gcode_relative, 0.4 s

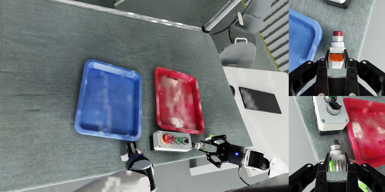R 235 -154 48, 45 46 -76, 88 -35 31, 35. L 229 183 44, 40 -26 -88, -91 -24 -34, 32. Camera 127 503 748, 39 -47 -79, -17 -88 44

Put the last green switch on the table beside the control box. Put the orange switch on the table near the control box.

T1 G91 G1 X2.2 Y-1.1 Z-10.6 A0.0 B0.0 C0.0 S0.0
T2 G91 G1 X0.5 Y-0.1 Z-9.1 A0.0 B0.0 C0.0 S0.0
